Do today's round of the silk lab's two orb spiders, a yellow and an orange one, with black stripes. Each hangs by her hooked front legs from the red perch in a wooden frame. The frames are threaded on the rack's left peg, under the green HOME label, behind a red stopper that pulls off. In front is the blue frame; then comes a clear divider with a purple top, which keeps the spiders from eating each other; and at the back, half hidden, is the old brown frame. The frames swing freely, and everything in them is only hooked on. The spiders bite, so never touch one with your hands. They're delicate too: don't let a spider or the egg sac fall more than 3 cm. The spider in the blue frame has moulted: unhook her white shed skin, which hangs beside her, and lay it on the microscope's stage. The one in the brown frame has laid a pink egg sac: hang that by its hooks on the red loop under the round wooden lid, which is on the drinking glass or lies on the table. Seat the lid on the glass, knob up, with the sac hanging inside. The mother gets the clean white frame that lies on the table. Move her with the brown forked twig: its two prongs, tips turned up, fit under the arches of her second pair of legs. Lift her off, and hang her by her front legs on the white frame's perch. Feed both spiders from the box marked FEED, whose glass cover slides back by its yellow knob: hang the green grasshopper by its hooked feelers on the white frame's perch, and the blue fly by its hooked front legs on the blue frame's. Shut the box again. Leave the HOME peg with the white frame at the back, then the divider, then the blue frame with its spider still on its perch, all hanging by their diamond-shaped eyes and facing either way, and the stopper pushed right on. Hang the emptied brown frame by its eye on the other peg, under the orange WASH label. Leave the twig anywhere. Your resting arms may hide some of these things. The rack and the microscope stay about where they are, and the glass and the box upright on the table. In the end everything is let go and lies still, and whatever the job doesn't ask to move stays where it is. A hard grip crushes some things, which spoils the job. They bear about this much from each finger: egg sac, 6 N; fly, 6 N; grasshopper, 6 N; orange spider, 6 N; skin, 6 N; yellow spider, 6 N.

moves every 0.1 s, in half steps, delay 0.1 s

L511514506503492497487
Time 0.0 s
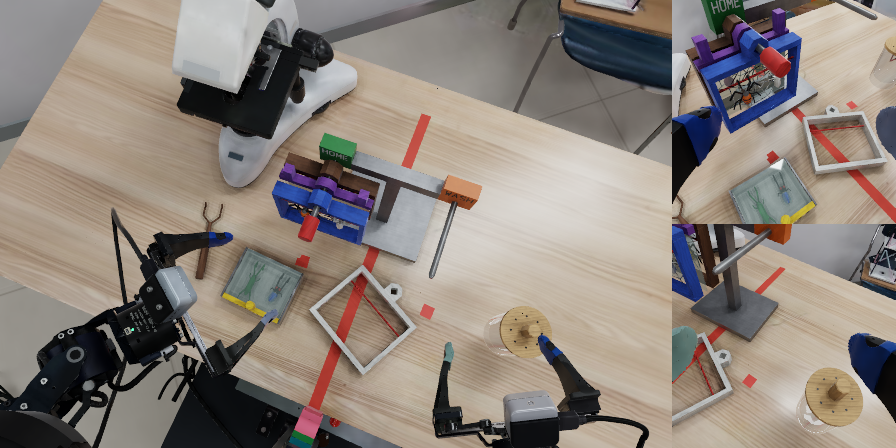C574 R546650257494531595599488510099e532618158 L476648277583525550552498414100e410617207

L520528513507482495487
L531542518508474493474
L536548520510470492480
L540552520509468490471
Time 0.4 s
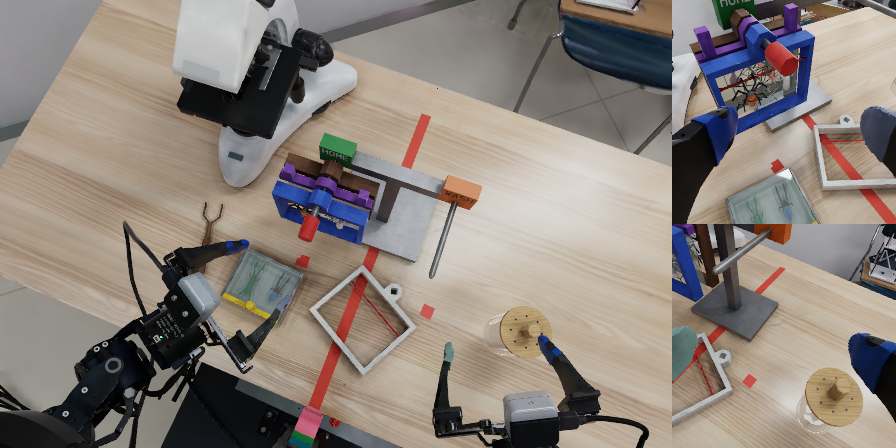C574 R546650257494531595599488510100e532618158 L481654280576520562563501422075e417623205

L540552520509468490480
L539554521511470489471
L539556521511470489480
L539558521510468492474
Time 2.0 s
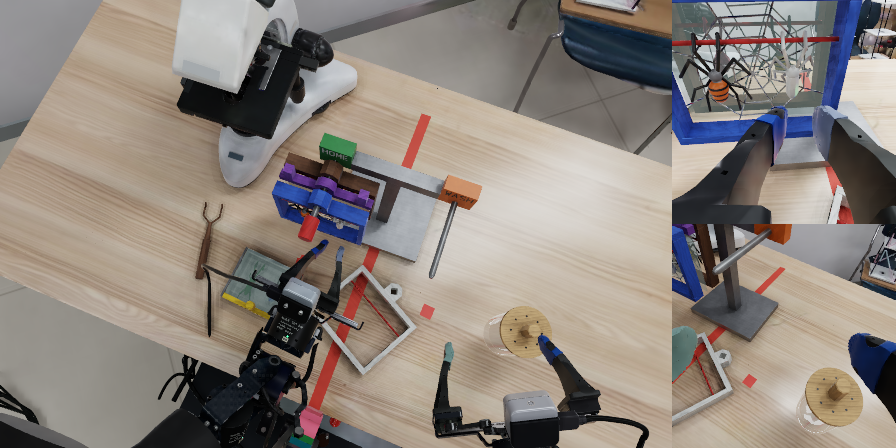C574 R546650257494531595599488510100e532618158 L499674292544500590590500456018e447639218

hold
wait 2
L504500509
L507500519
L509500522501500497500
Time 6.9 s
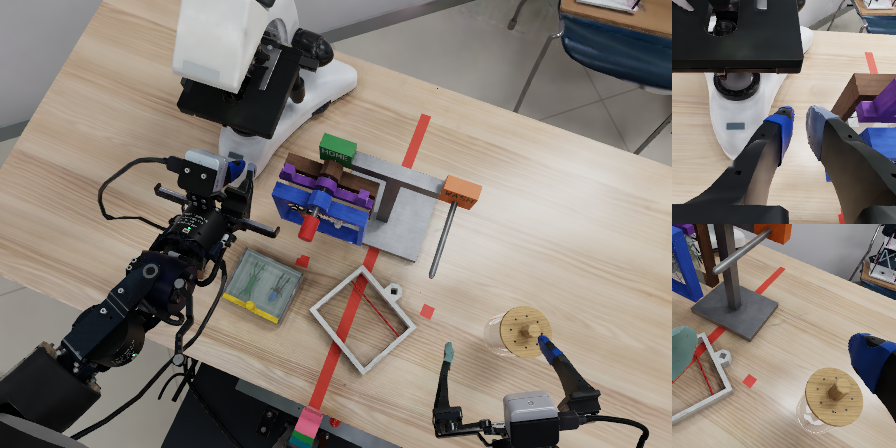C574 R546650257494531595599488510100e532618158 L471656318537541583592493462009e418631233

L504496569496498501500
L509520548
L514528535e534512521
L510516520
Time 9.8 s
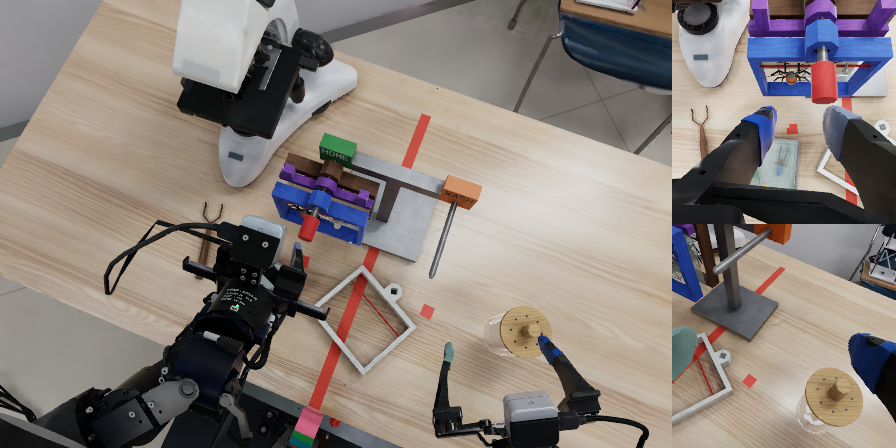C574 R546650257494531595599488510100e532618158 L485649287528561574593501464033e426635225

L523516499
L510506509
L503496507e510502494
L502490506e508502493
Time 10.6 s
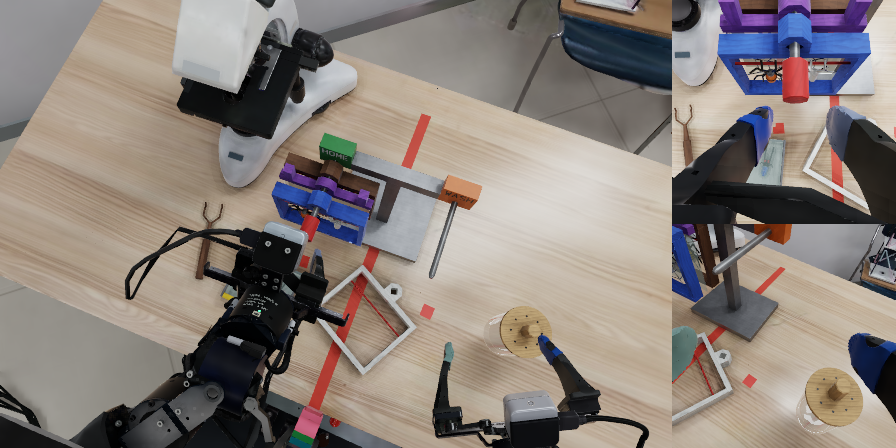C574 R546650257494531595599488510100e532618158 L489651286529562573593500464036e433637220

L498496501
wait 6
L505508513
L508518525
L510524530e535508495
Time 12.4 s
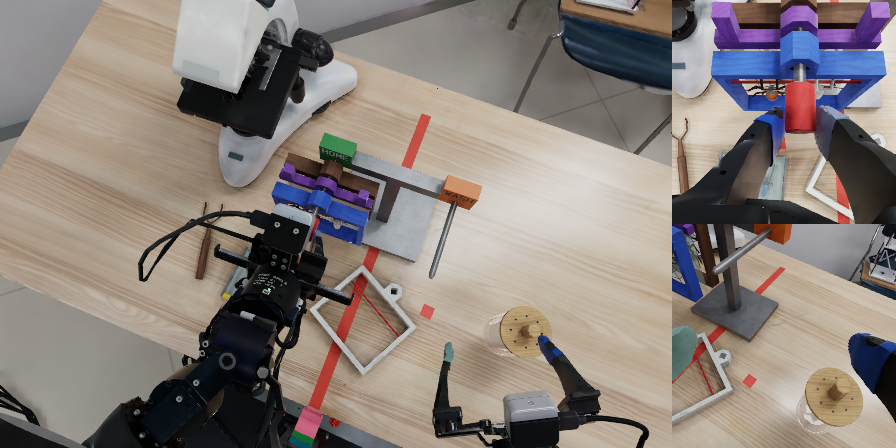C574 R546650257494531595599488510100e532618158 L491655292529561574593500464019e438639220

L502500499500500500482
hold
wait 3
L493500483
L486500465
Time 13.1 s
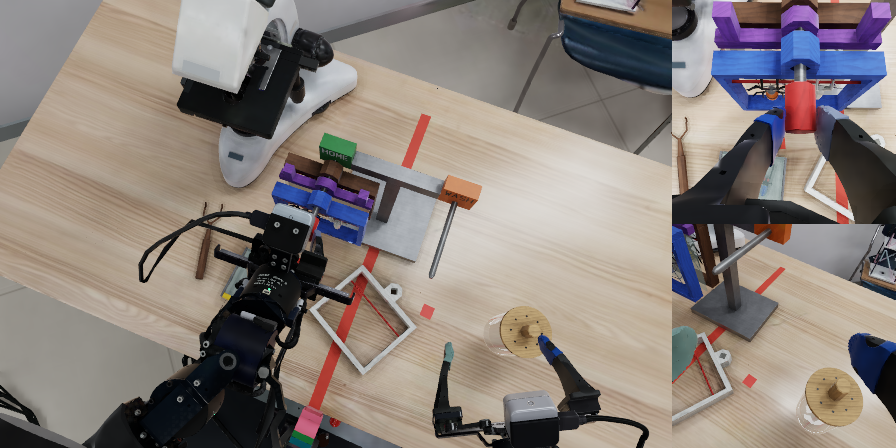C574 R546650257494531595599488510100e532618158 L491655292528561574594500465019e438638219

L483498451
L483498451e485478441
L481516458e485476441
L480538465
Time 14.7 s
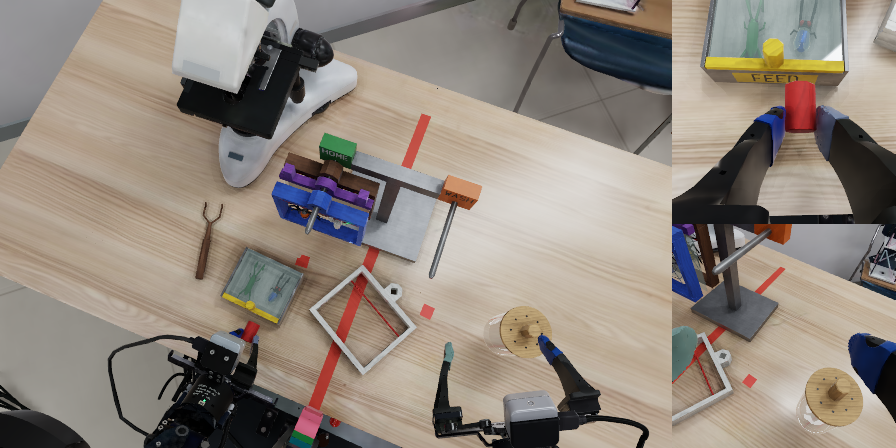C574 R546650257494531595599488510100e532618158 L466700262532561572591501459019e426627200

L500524500
L500508500
L500502500499500498517
L500502500499500498517
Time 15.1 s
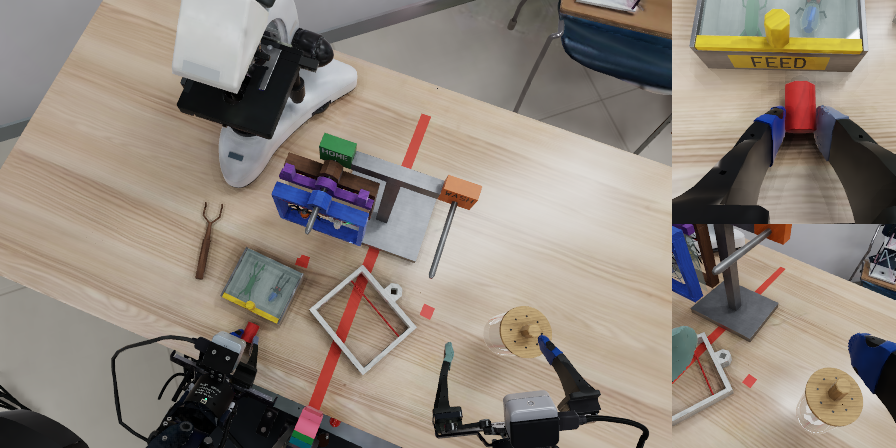C574 R546650257494531595599488510100e532618158 L466704262532561572591501459020e428629202

L500502500499500498514
hold
hold
hold
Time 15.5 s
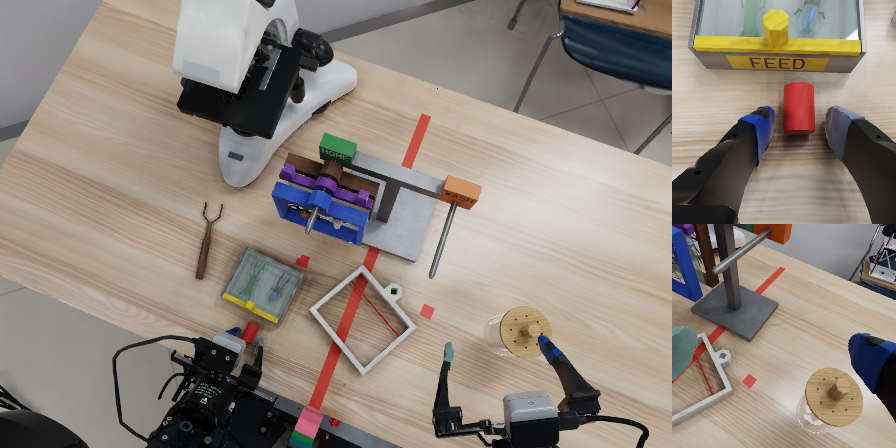C574 R546650257494531595599488510100e532618158 L466704262532561572591500459034e428629202

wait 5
L494478491
L491458484
L494452485504500500500
L500460494
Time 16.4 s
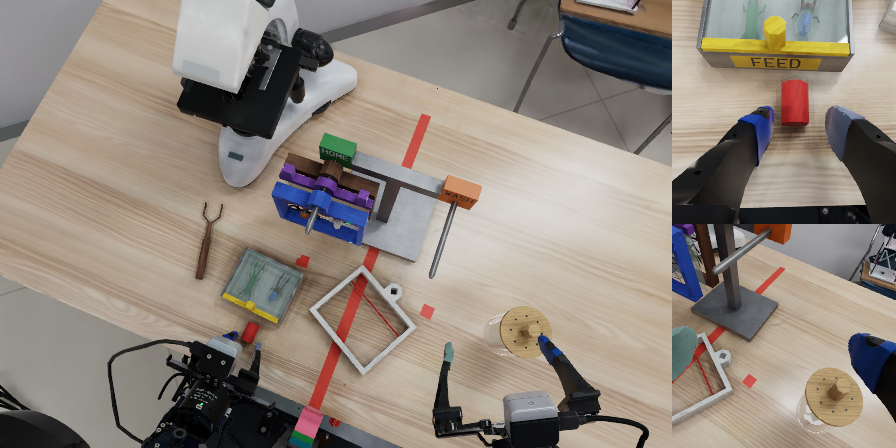C574 R546650257494531595599488510100e532618158 L465700260533561572591499459034e426626200

L509470505507500497492
L513474512511500496492
L533468530520500492495
L550458545528502489500
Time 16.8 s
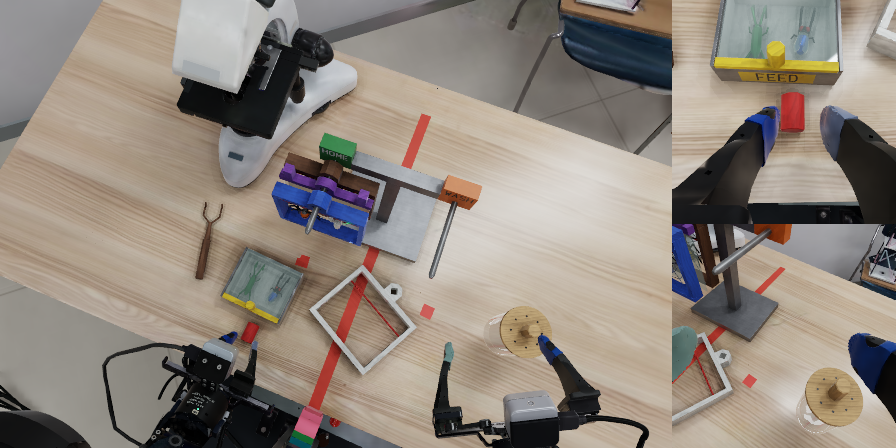C574 R546650257494531595599488510100e532618158 L466695261533557575592500460027e426625198

L568450557535502484500
L568452561536502483500
L573452564536502483494e532538543
L571450564537500485494e535538551
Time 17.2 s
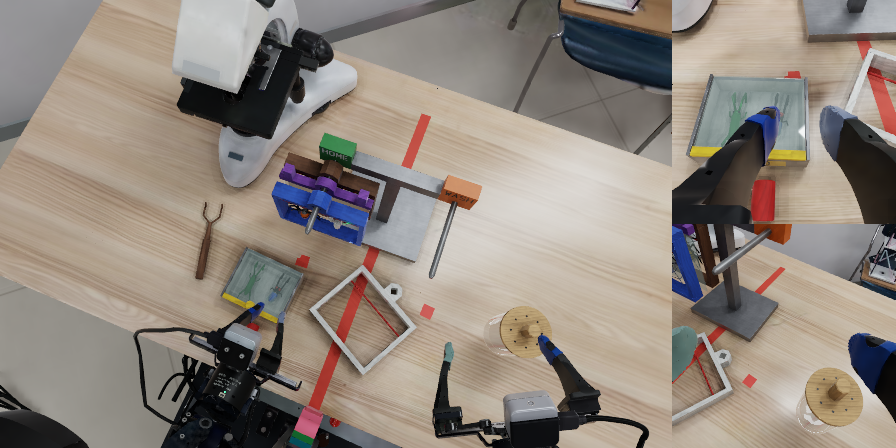C574 R546650257494531595599488510100e532618158 L478686273538534586591500459026e432630202

L573450564537502485492
L572452562536502483495
L559462556529502486500
L551472551520502492500
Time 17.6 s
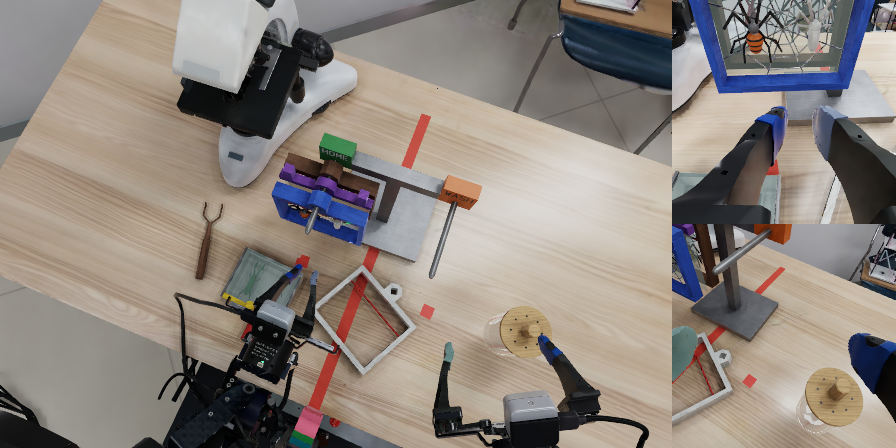C574 R546650257494531595599488510100e532618158 L491677286541508591591500459018e440637212

L533486540511500496500
L523492532e507508540
L510496515e495504526
L508494503
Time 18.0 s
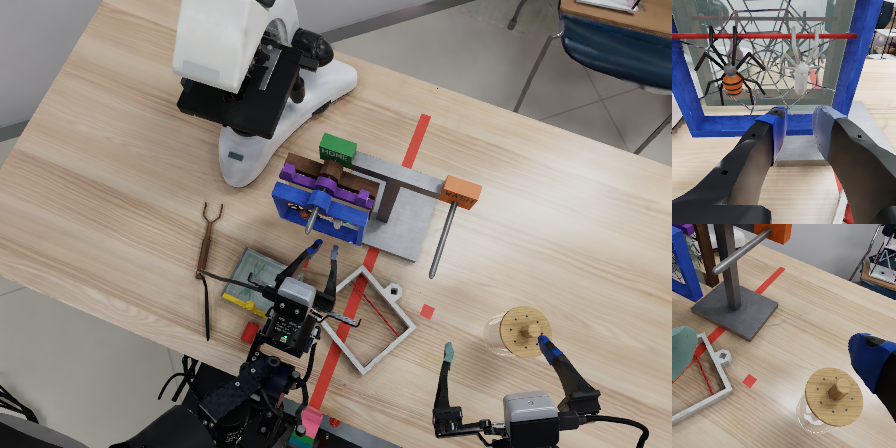C574 R546650257494531595599488510100e532618158 L498674293540501591591499460018e445639220

hold
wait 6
L503500514
L509500527498500501500
L512498536
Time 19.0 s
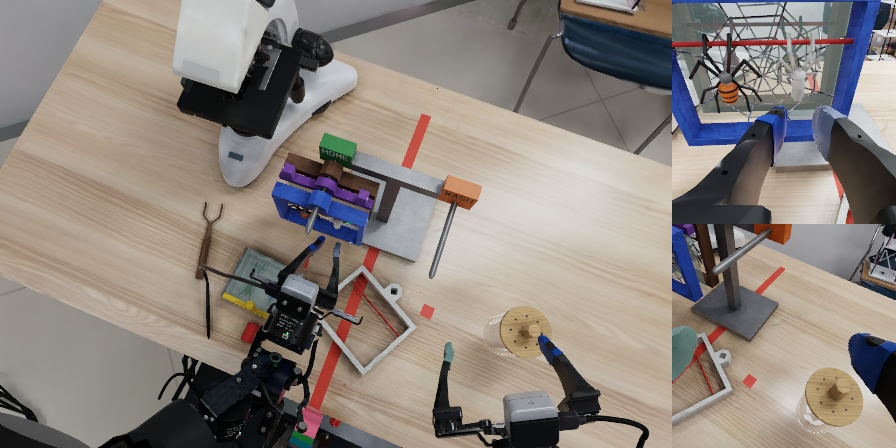C574 R546650257494531595599488510100e532618158 L498674294541500591591500459018e445640222

L514498535497500499500
L508502520
L501502508e497500514
L501504502497500499491e495500509
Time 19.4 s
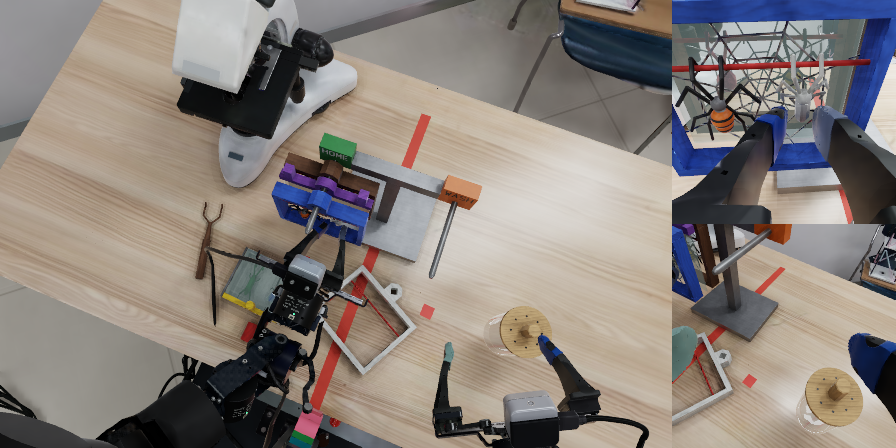C574 R546650257494531595599488510100e532618158 L500674300541501591591500459018e447640226

L503500501500502500491
hold
hold
hold
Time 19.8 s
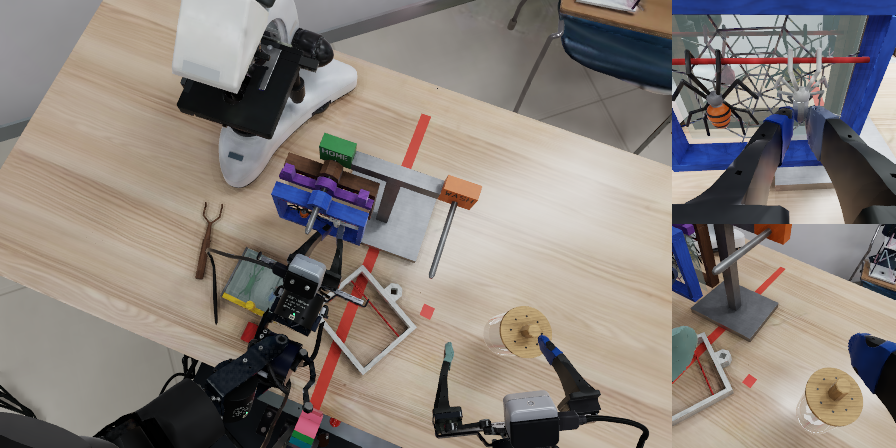C574 R546650257494531595599488510100e532618158 L500674300542501591591500458009e446640226

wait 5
L502492499499500496500
L502484499498500494500
L502486499
L499496496
L497502497
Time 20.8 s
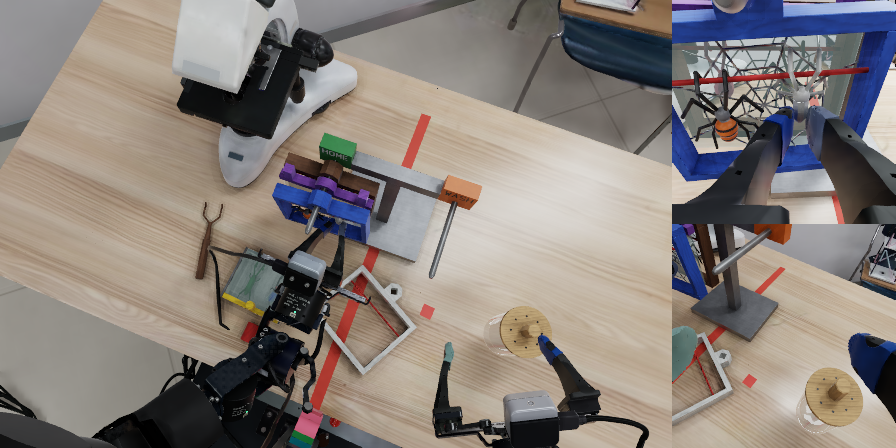C574 R546650257494531595599488510100e532618158 L501672300542501591591497458009e446640226

hold
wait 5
L496502491
L495504483
L490504470
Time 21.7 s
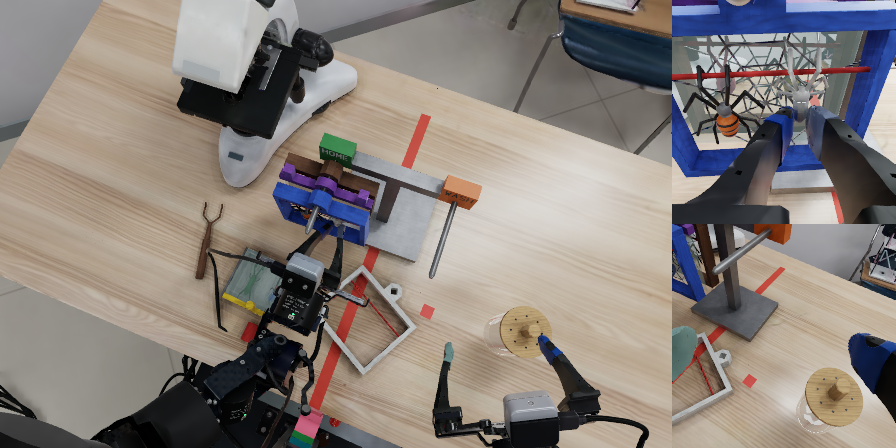C574 R546650257494531595599488510100e532618158 L500672299542501591591497459009e445640225

L488500464
L492500475
L498498490
L504494499
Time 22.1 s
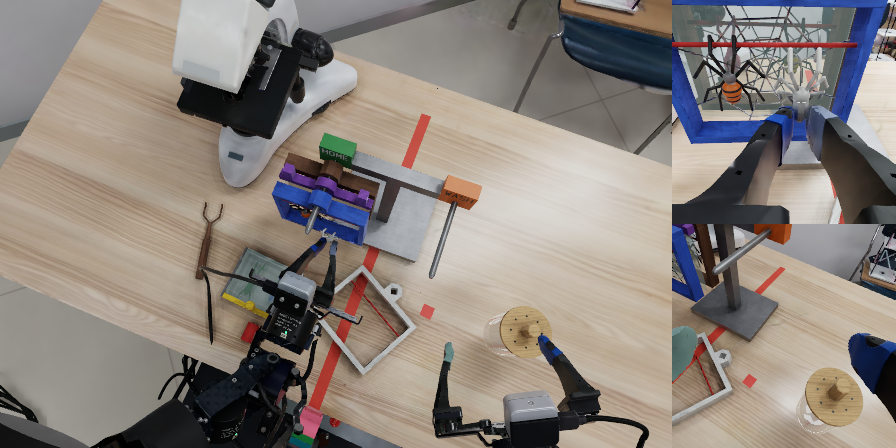C574 R546650257494531595599488510100e532618158 L498673294541503591591496459009e443639221

L504494500
L504496500
L504498499
hold
hold
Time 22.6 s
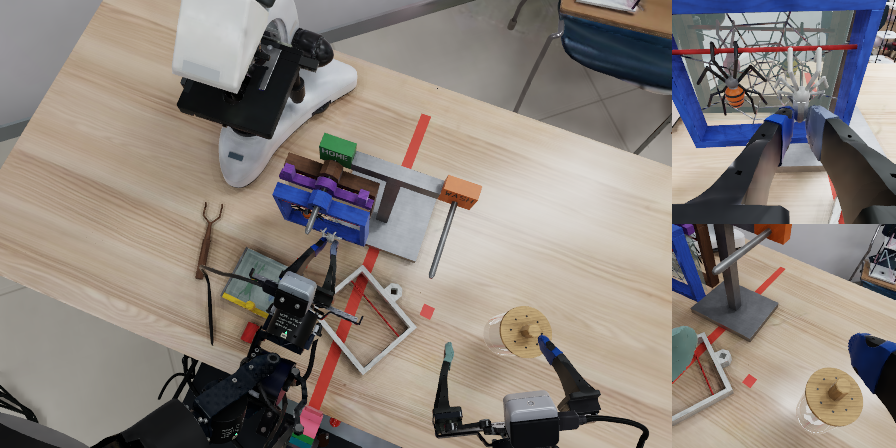C574 R546650257494531595599488510100e532618158 L498673294541502591591496459009e442639221

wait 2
L476490494498500501500
L453482491494500502500
L422472484491498504500
L406462481489496504500
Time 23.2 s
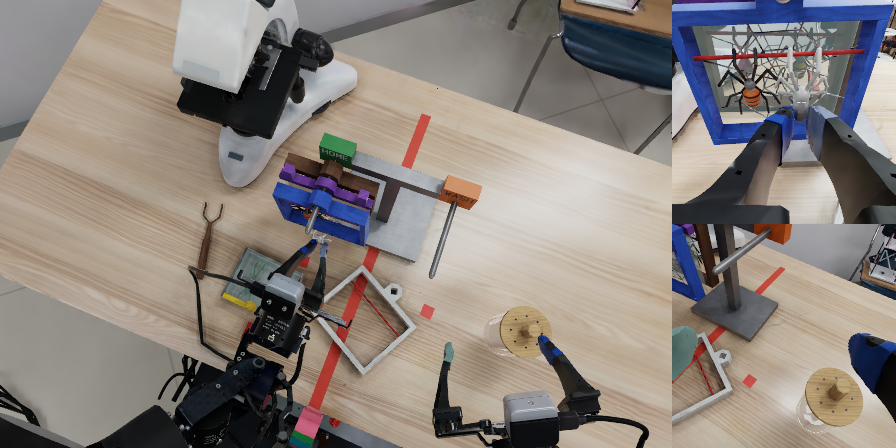C574 R546650257494531595599488510100e532618158 L493670292542504591591497458009e436637218

L394454488488496507500
L391448496486496508500
L419448541482496509500
L449450578478496511500
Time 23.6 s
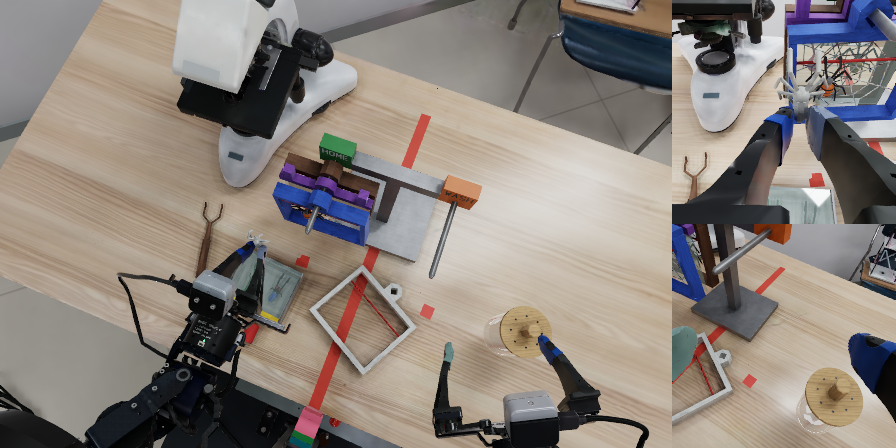C574 R546650257494531595599488510100e532618158 L472663291539518590592498461009e419629214

L484448610484496509500e494512561
L502454618484496509500e520530578
L513462618483496507500
L513460618486496508500
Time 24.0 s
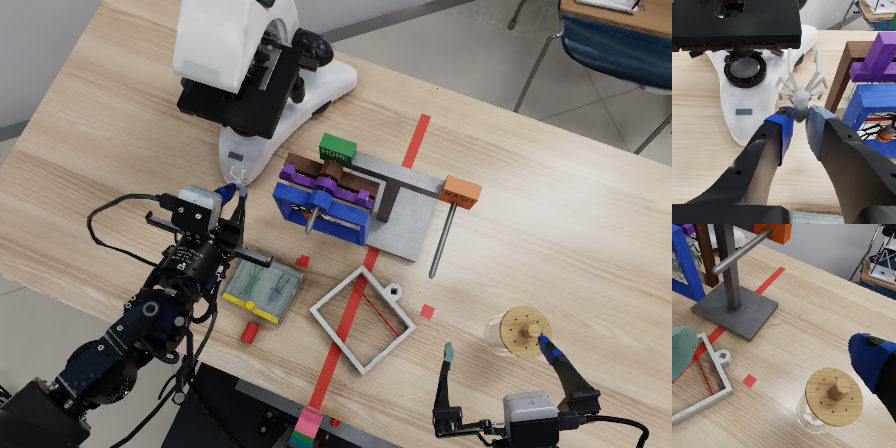C574 R546650257494531595599488510100e532618158 L469657310534535587593500464009e417630226

L510482600490496506500
L512500579493498503500
L512524551493500503500
L513530538
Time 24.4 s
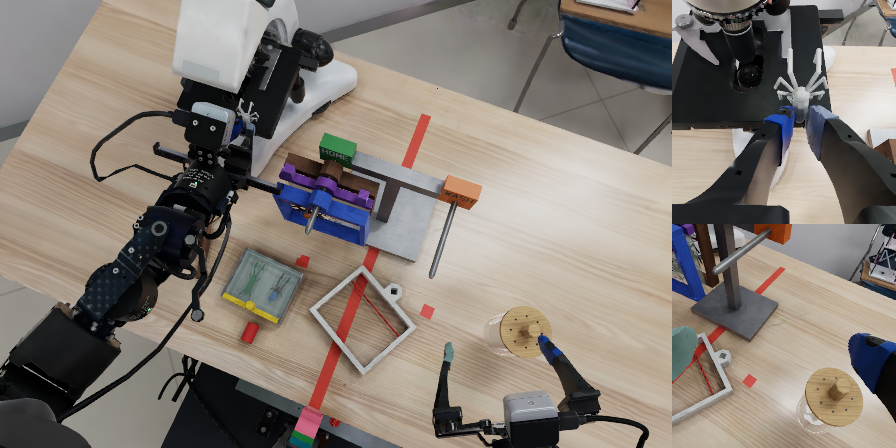C574 R546650257494531595599488510100e532618158 L471654329530542585594502466009e423632242

L509520518
L504508505
L504500500499500498514
L504502500499500498514
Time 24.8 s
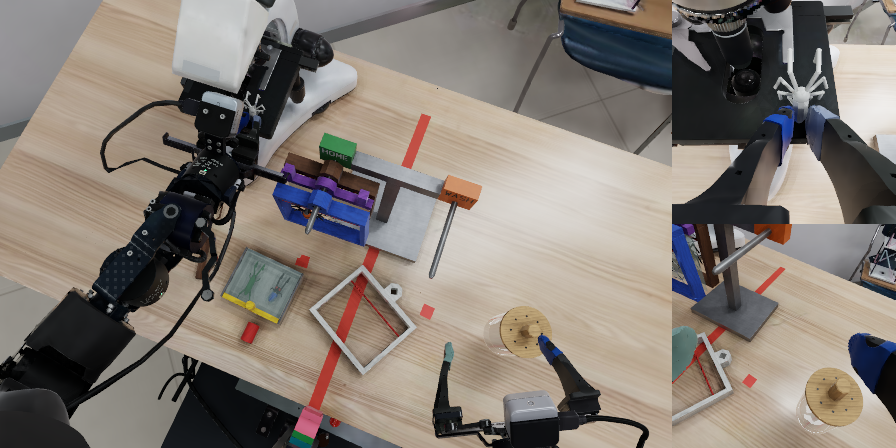C574 R546650257494531595599488510100e532618158 L472657332530543585594502466011e425633245

L502502499499500498509
L502502499
hold
hold
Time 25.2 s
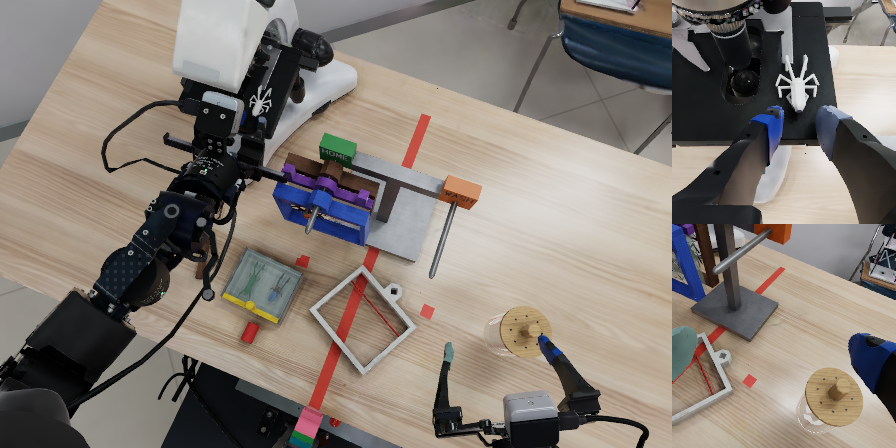C574 R546650257494531595599488510100e532618158 L472657333530543585594501466022e425633244

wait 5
L492494480
L486488458
L482480445
L480472444
L486472454
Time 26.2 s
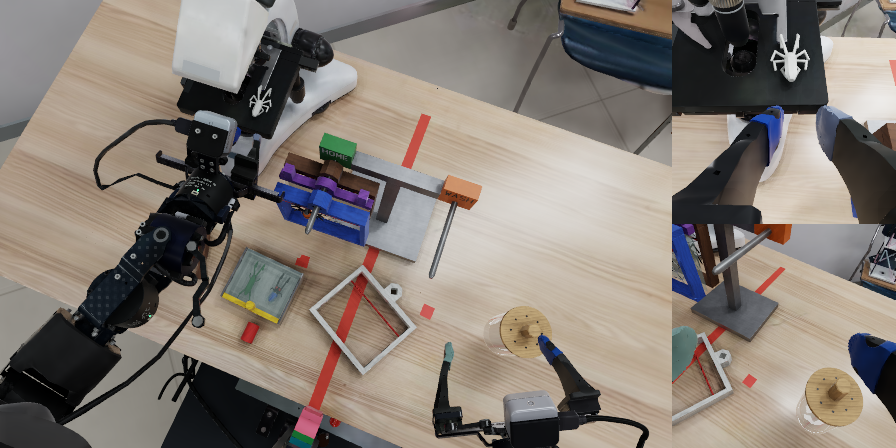C574 R546650257494531595599488510100e532618158 L470655324531543585594501466022e421632239

L492474469
L497476477500500500511
L503478480500500500511
L520482464500502500506e509510475
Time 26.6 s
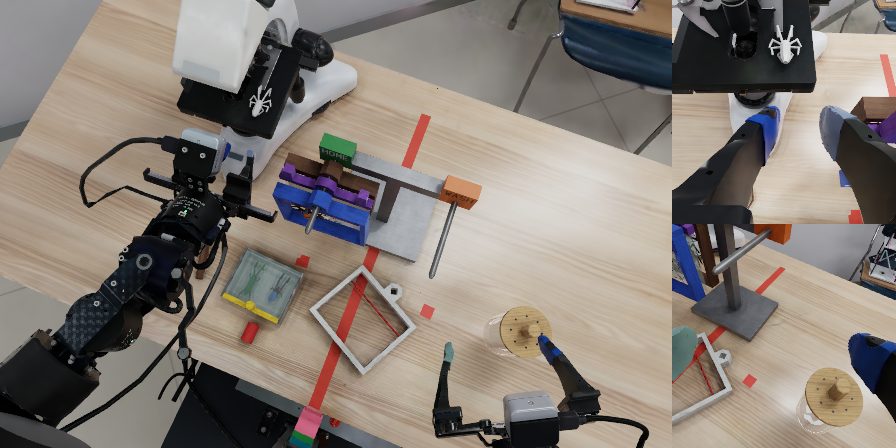C574 R546650257494531595599488510100e532618158 L469651318531544584594500466029e418631234

L535484447496502501500e521516466
L557490428490500497500
L571490420491502495500
L578496419489504494511
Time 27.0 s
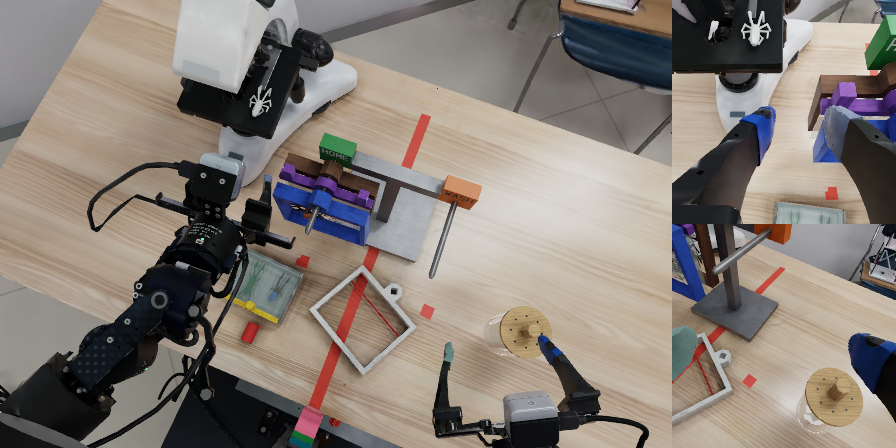C574 R546650257494531595599488510100e532618158 L476649307530547583594500466033e422634229

L570498427490504496511e563524453
L558502451492502497507e569522451
L548510470492500497500
L528514500
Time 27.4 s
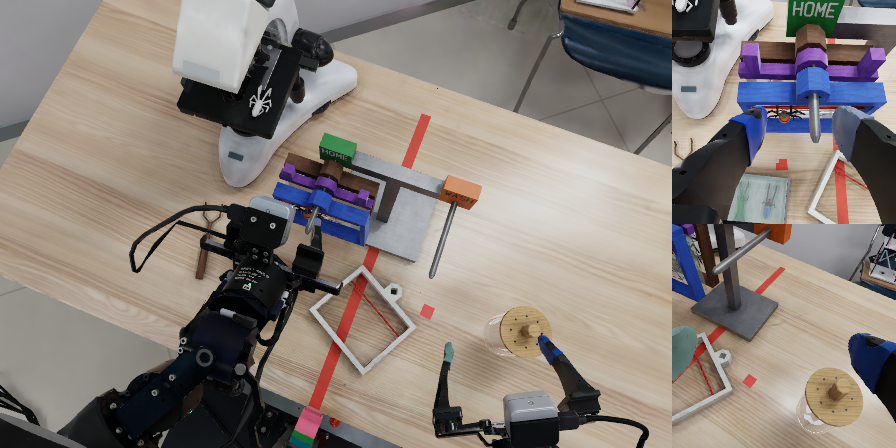C574 R546650257494531595599488510100e532618158 L489649295532552579593496465043e433638223

L517514515e533506491
L504506516e525504488
L499500507
L496500501
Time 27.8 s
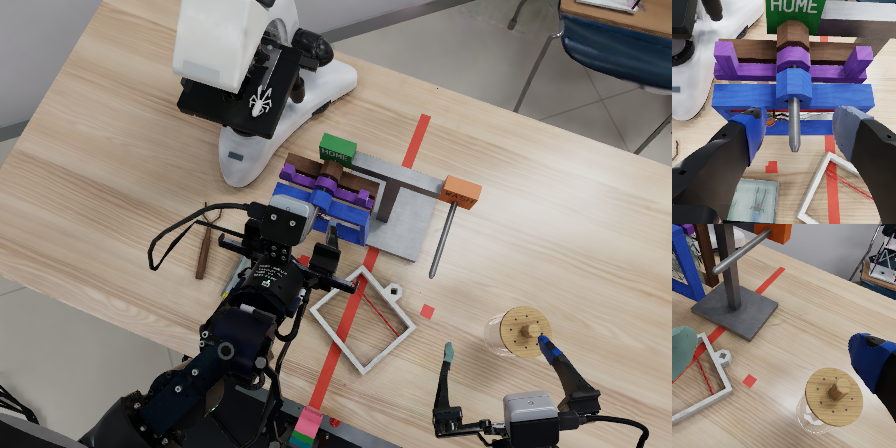C574 R546650257494531595599488510100e532618158 L493652296533553578593495464043e438639222

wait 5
L503506514
L508514525499500498500
L511518532
L511518532499498498500
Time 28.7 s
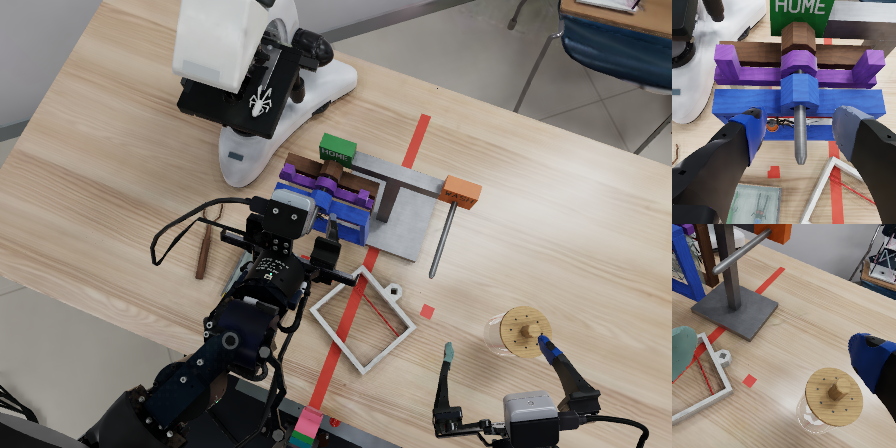C574 R546650257494531595599488510100e532618158 L493654299533553578593495464043e439639223

L508512520
L505504507
L503500501499500498460
L503498501499500498460
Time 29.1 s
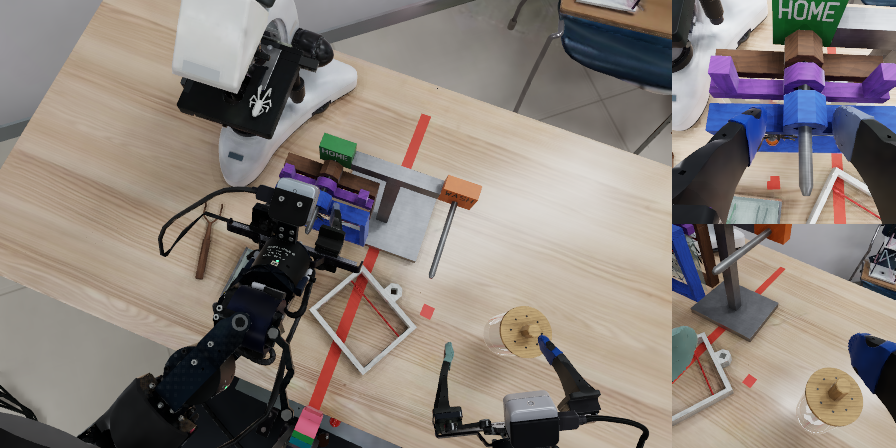C574 R546650257494531595599488510100e532618158 L494656302532553579594495465037e441640225

L503498501500500500470
L501498502500500500475
L501500502500500500475
L500500500500500500475
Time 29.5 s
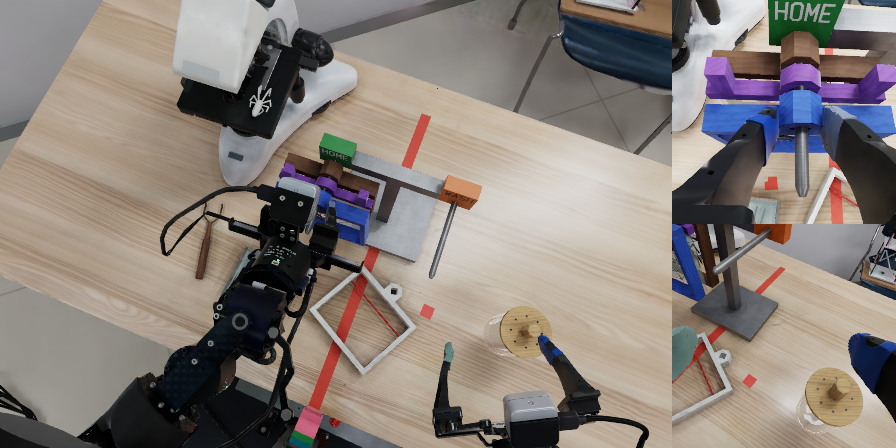C574 R546650257494531595599488510100e532618158 L495655302533553578593494465026e441640225

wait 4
L492500480
L486500458
L479500437
L476498430
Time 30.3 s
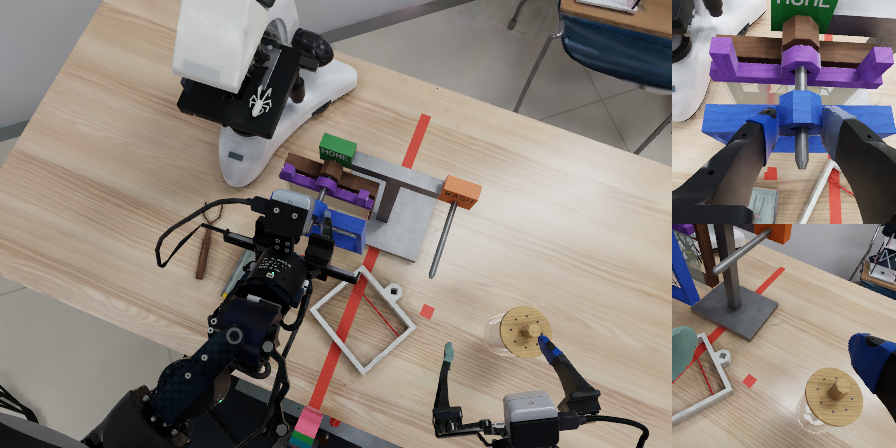C574 R546650257494531595599488510100e532618158 L493655297532553578594493466026e439639220

L478498435e476474430
L481498443e484472433
L470506473
L457510504
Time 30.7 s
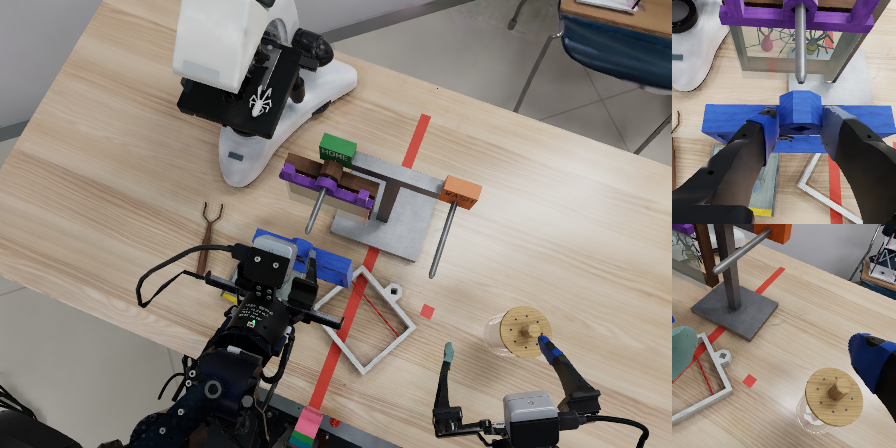C574 R546650257494531595599488510100e532618158 L488656286533554578594493465026e433634209

L431516527
L422520531
L408526545e459482506
L403530558502500506490e464488517
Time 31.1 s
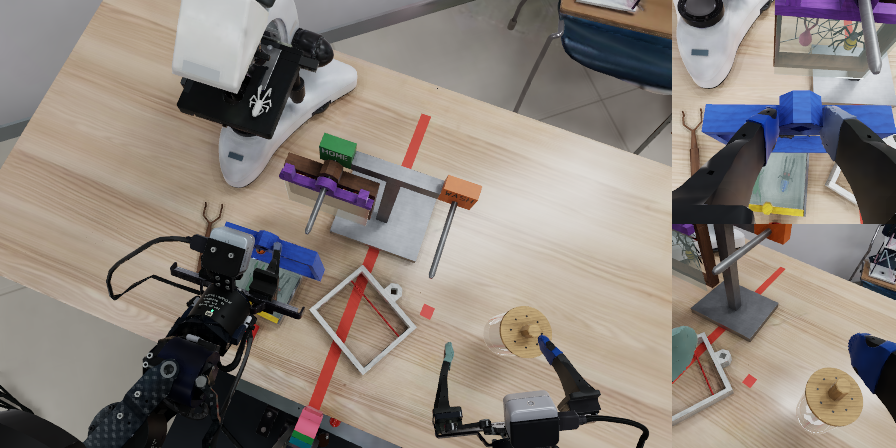C574 R546650257494531595599488510100e532618158 L476659290534553578593492465026e425631209

L400526572503500507490
L406522578502500506490
L410514588504500505490
L411516589504500505490
